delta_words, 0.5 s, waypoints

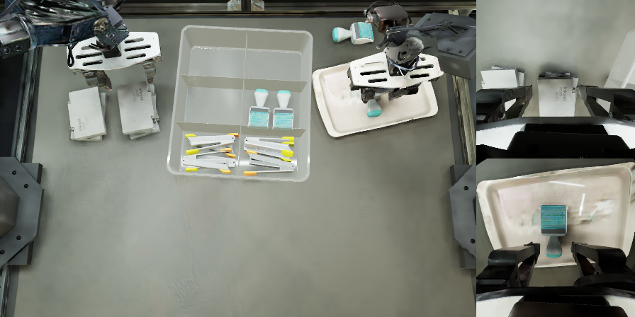R 250 805 335, -1 100 1, 99 1 12, 41. L -215 784 360, 0 100 2, 98 -1 19, 64. Camera 850, -1 97 26, 100 1 0

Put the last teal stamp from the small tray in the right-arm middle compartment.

R left 2 down 25 near 4 tipaway 0 close 4 L right 0 tipaway 0 open 1
